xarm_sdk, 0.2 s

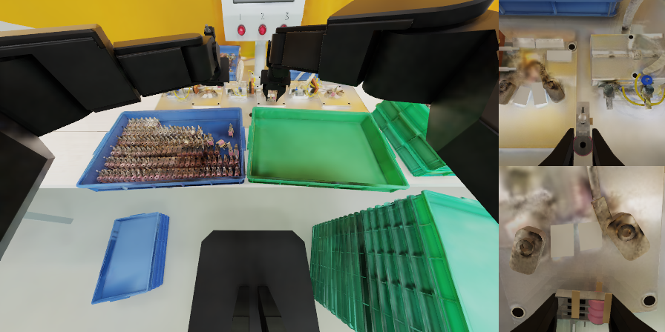R 737 -64 29, 13 -1 -99, -10 -100 0, 35. L 727 138 96, 64 -1 -77, 0 -100 1, 12. Base. Camera 219 26 379, 50 0 -87, 0 -100 0
right.set_servo_cartesian([737.5, -64.1, 28.7, -179.9, -7.6, -5.6])
right.set_gripper_position(300)
left.set_servo_cartesian([726.6, 138.0, 95.9, 179.4, -39.9, 0.4])
left.set_gripper_position(106)
base.move(0.0, 0.0, 0.0)

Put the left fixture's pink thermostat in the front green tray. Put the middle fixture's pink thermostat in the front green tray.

right.set_servo_cartesian([739.1, -63.2, 55.4, -179.9, -7.9, -5.5])
right.set_gripper_position(0)
left.set_servo_cartesian([717.5, 131.4, 96.2, 179.5, -39.9, -0.4])
left.set_gripper_position(0)
